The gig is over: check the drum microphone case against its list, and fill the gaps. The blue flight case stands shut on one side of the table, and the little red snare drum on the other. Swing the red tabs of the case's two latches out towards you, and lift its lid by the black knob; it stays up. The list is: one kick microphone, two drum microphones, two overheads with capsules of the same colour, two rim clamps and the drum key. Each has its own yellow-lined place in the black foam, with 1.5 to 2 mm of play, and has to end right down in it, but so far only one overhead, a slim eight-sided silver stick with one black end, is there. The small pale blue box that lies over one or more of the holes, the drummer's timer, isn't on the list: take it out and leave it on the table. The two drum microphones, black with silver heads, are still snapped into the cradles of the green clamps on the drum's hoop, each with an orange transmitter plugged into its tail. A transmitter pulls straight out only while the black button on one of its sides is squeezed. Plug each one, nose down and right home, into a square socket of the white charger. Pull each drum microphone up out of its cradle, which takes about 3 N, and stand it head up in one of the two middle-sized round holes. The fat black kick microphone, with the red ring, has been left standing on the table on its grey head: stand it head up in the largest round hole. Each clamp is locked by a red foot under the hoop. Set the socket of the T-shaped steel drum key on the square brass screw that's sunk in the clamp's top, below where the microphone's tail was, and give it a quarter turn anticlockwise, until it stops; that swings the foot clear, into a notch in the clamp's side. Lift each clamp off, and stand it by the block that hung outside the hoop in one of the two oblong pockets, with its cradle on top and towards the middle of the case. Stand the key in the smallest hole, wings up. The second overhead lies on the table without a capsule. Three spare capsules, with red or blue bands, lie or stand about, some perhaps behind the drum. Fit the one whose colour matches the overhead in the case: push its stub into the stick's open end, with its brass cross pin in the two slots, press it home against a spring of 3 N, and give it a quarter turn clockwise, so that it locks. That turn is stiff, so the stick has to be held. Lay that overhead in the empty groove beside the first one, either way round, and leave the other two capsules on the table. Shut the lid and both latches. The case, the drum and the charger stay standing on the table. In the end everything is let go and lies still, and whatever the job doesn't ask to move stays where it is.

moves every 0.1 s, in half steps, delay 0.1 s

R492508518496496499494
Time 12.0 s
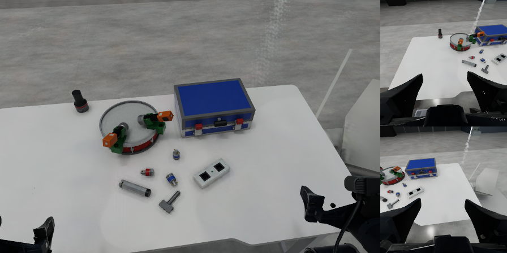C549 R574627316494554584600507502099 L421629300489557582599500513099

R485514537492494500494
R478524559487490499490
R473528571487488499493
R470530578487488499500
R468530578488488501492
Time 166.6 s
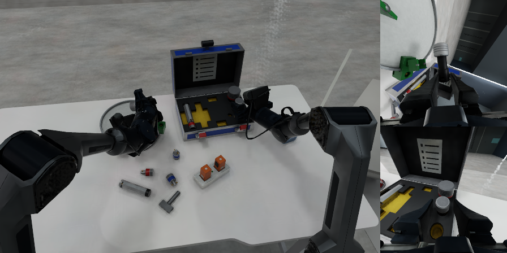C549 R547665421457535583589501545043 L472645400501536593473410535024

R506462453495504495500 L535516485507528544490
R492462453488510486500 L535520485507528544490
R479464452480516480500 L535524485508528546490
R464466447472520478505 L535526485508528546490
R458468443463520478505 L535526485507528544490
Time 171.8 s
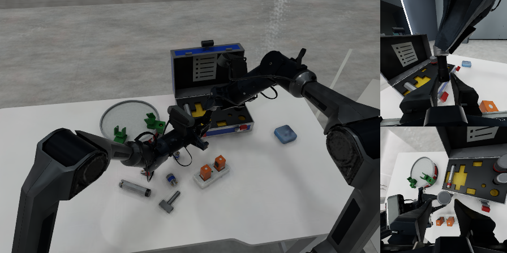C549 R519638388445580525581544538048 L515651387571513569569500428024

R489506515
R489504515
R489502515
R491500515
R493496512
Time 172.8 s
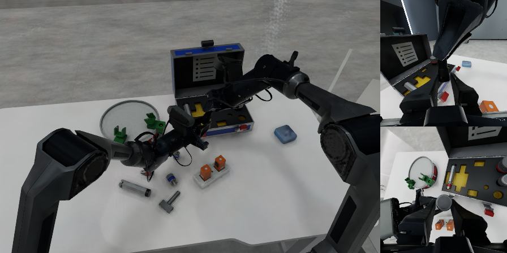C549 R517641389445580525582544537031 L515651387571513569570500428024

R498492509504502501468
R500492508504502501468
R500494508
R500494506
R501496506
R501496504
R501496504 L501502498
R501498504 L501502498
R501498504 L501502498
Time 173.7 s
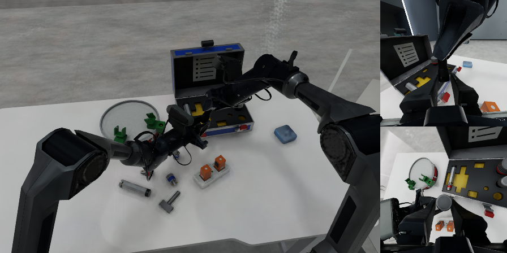C549 R516640390445580526582544538031 L515650388571513569570501429024

L501502498
L501502498
L501502498
L501502498
L501502498
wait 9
L501502498500500500520
L501502498500500500520
L501502498500500500516
R499504490 L496502501
R499504488496498499490 L497502503
R499504488 L497502503
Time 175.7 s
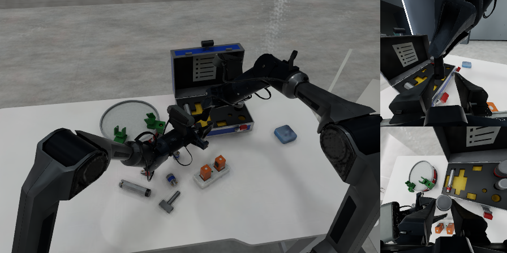C549 R516640392445579529582543537032 L515650387571513569570500428043

R499504490
R499504490
R499504490
R500504492
R500504492
R500502494
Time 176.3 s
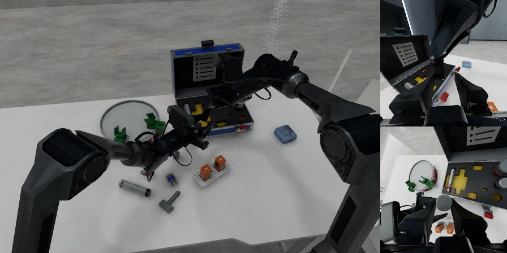C549 R516640391445579528582544537032 L515651387571513569570500428043

R501502496
hold
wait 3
L489498488
L478496477
R505502505501498498490 L467492467
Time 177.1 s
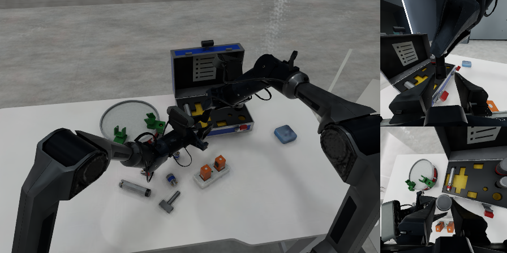C549 R516640391445579527582544537032 L514652386571514569570500428043

R512504507503496497490 L463482468
R525508516512488491490 L463476468
R540512527521482484490 L465476468
R554518534528476478490 L478480477
R560524540531472476490 L491482488
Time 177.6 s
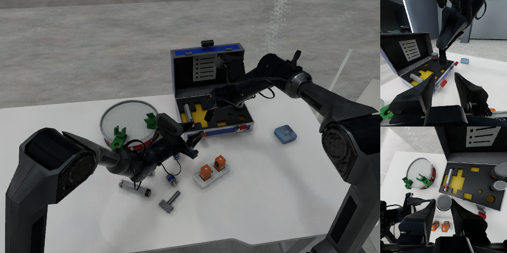C549 R520640392447580528581538545032 L507651379570515570570499429043

R563528544534470473490 L499484496
R565532545534470473490 L500486498
R565532545534470473490 L500486498
R565530545534470473490 L500486498
R565528543534470473490 L500490498
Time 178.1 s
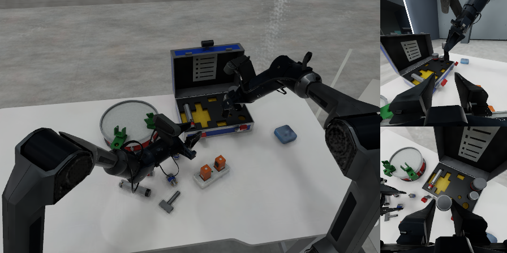C549 R533645399453581536573512567032 L506650379570514570571499429043

R563528544535472475490 L501494498
R543520532525480483490
R536522528521484486490
R533522525517486487490
R531524525517486487490
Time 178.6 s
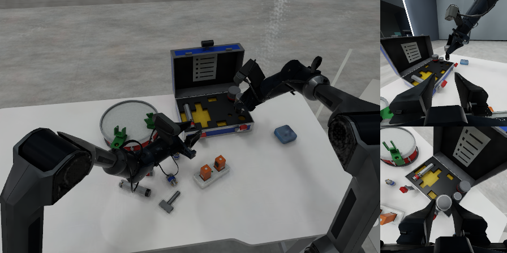C549 R543649406458579544559488580032 L506649379571513569570500429043

R524526521512490491490
R517528516509494494490
R511528512505498497490
R509526510
R509522510
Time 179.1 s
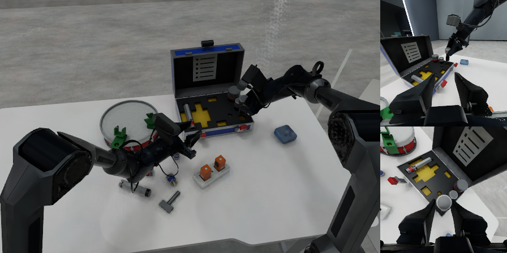C549 R546652407459579545553481582032 L506649379571513569570500429043

R509522510
R506524509
R506520507
R506516507
R506510507
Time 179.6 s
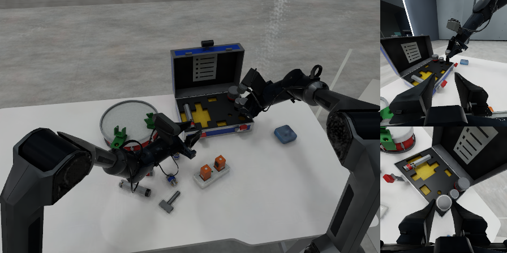C549 R546655408458579546553480582032 L506649379571513569570500429043

R506508507
R506508507
R504508507
R503508505
R503504503
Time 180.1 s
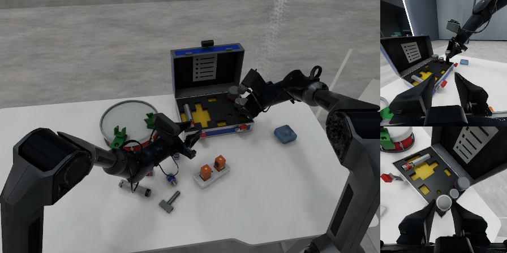C549 R547656408459579546554480582032 L506649379571513569570500429043

hold
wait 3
R500504500
R500506500
R500512502
R502518501
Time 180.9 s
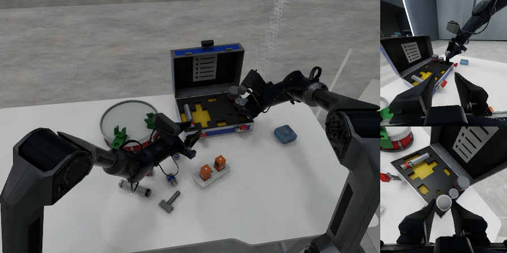C549 R547657409459578547554480582032 L506649379571513569570500429043

R502518501
R502516500
R498510499500498500490
R493506498
R492504494
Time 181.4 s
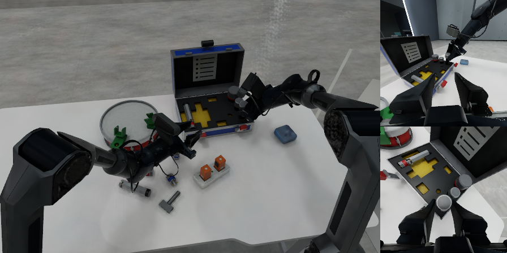C549 R547660409459578546554480582032 L506649379571513569570500429043

R490502492
R490502492
R490498492
R492498492
R492496494
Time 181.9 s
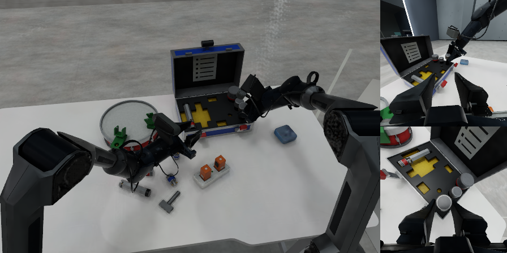C549 R547661408459579546554480581032 L506649379571513569570500429043

R492496494
R492496494
R495498495
R497500497
R499502496
R499502496
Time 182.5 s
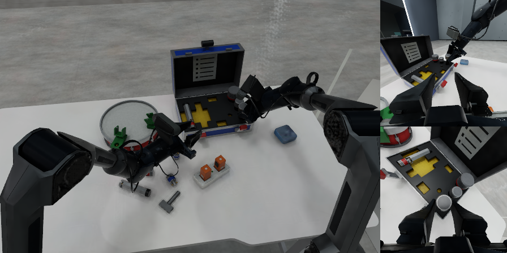C549 R547661408459578547554479582032 L506649379571513569570500429043

R497502497
R497502497
R497500497
R495502497
R497502497
R497500497
R497500497
R497502497
hold
R500502498499504502490
R500502500497506503490
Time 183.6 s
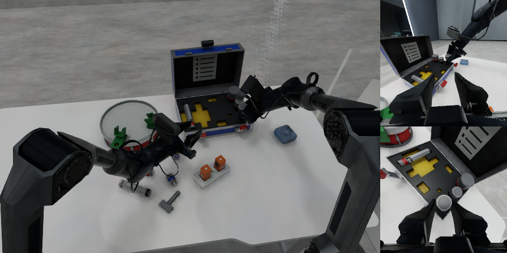C549 R547662408459578547554479582032 L506649379571513569570500429043

R502502501493512506490
R503502503490518511490
R506502507490520511490
R506504509490520511490
R506504509488520511490
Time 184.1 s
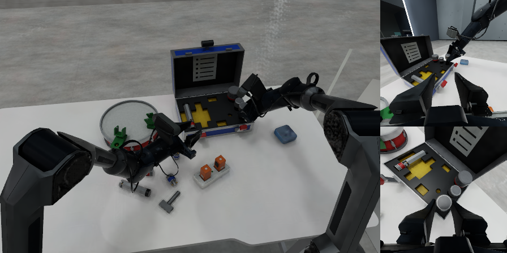C549 R548662409460578548563485577032 L506649379571513569570500429043

R506504509488520511490
R506506509490518511490
R506506507490516511490
R506506507494510508490
R504504507495508505490
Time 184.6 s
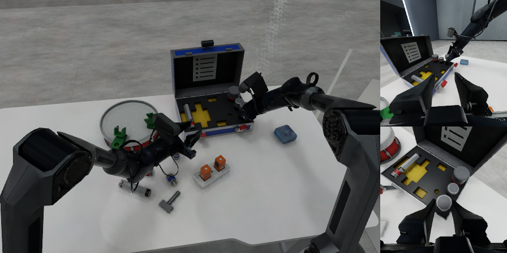C549 R548662410460578548572495569032 L506649379571513569570500429043

R503512505497504503490
R501516506
R501520506
R501520504
R501522504
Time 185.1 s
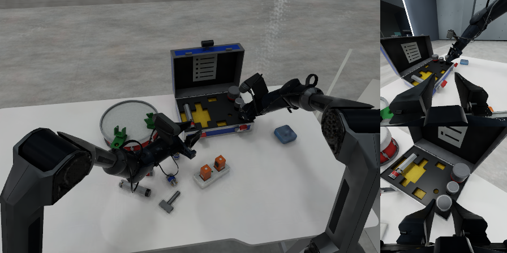C549 R549665410459578547574499567032 L506649379571513569570500429043

R502522501
R502518501
R502514501
R500512502
R500510502
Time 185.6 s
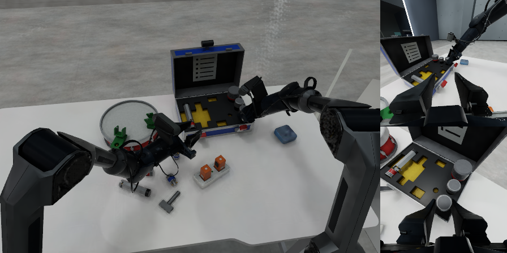C549 R549667410459578547574499567032 L506649379571513569570500429043

R502508501
R503506503
R502506501
R500504502
hold
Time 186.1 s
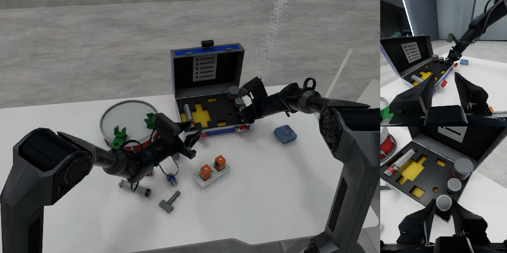C549 R549668410459578547574499567032 L506649379571513569570500429043

hold
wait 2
R502500501500500500514
R502500501500500500512
R500498502500500500510
hold
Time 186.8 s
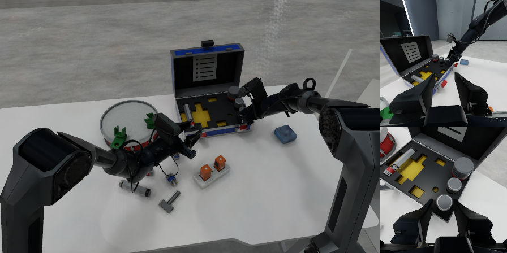C549 R549669410459578547574499567043 L506649379571513569570500429043

hold
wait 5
R503496495 L484498496498496507500
R504488493 L471496493495492512500
R511472485 L447494485491486521500
R517458479 L425496482487480528500
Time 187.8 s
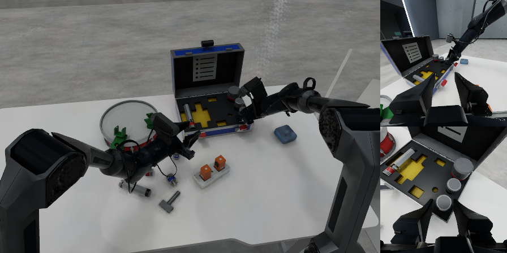C549 R549667410459579547574498567043 L503647376569517571571502430043

R517462479 L431500487486482524500
R511458477499504502500 L426502486486480524500
R505454470497506505500 L421500483484480525500
R502452468497506505500 L421500483483480523500
R489450464494510510500 L419500482483480521500
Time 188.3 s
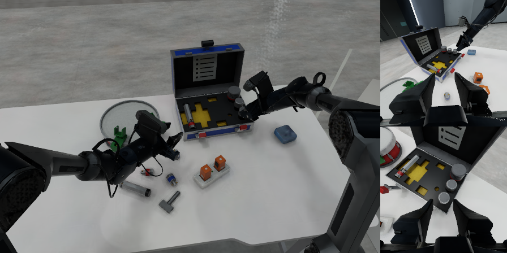C549 R551658406459578548575499566043 L488644372556533576578510439043

R477450458489514513500 L416500478481480521500
R468452455487516516500 L413500475481478521500
R461462452483516515500 L411500473480478520500
R458472451479518516500 L411500473477478516500
R460478450477518516500 L410498471477478514500
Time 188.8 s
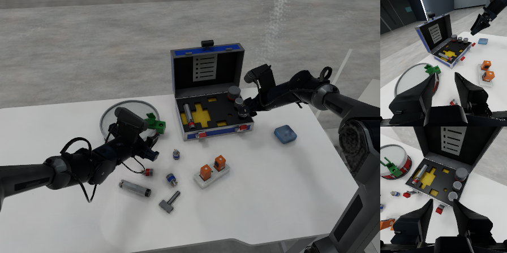C549 R546649399457578546581510558043 L473642368541546579584515447043

R460484448477520514500 L410498471476478512500
R460488450477520514500 L412498469476480510500
R460492450474520513500 L412498469475478508500
R462496450474520511500 L413500467475478506500
R462498450474520511500 L413498467474478505500
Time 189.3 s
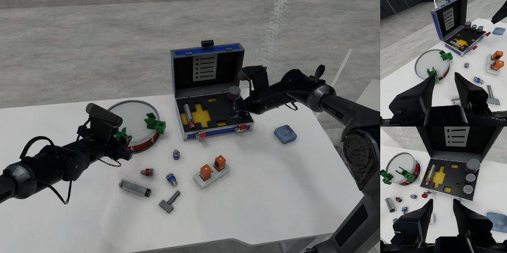C549 R537646390456581539586526544043 L455639363526559577589516458043

R463498452473520509500 L415496468474478503500
R460500450473520509500 L417492468473478499500
R460502448473520507500 L420486469474476496500
R463502452475520506500 L427484471476478494500
R462506450472522505500 L427484471477478491500
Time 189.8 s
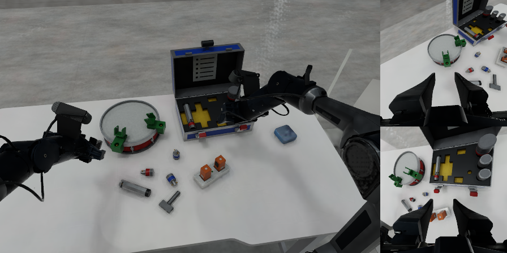C549 R528646380456585529589538523043 L435637355511572568596510473043

R459508446472522503500 L426484469477478489500
R464508449475520500500 L437486473479480491500
R459508444473524499496 L451486478481484490500
R453510438470528497500 L458488480485486489500
R465506453477522498500 L474490486489490490500
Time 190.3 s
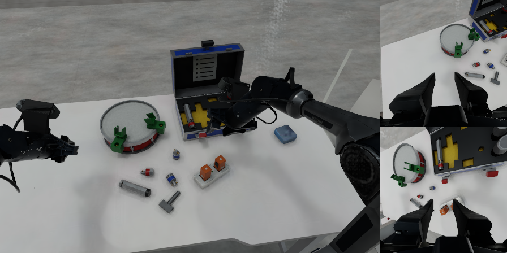C549 R520648371459589520591541504040 L422635351506580560599504486043

R463506454478524495500 L490494492494496493500
R458510449476526494500 L501496498
R464510458480522495500 L504496501
R461516454479524491500 L504496501
R456520449479526489500 L504496501
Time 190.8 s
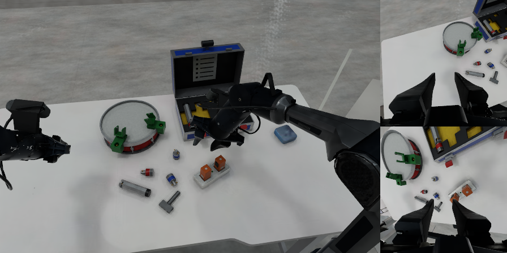C549 R511649361465593511591536482039 L419635349506581558599501489043

R464518458483524490500 L502496501
R463524454482526488500
R458528449483528484500
R467526459486526485500
R466532455487526483500
